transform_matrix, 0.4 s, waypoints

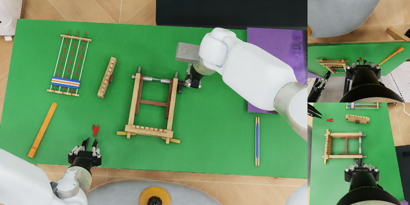R 562 -70 276, -1 20 -98, 100 -6 -2, 16. L 353 199 293, 65 0 -76, 0 100 0, 19. Camera 172 -2 1461, 26 2 -97, 9 -100 0
right matrix: 0.059 0.998 -0.013 0.562 0.978 -0.055 0.199 -0.070 0.198 -0.024 -0.980 0.276; gripper: 0.016
left matrix: -0.763 -0.001 0.646 0.353 0.002 1.000 0.004 0.199 -0.646 0.004 -0.763 0.293; gripper: 0.019

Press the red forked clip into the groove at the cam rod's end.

right matrix: 0.061 0.998 -0.014 0.562 0.979 -0.057 0.198 -0.070 0.197 -0.025 -0.980 0.276; gripper: 0.000
left matrix: -0.763 0.003 0.646 0.356 0.002 1.000 -0.002 0.198 -0.646 0.000 -0.763 0.291; gripper: 0.020
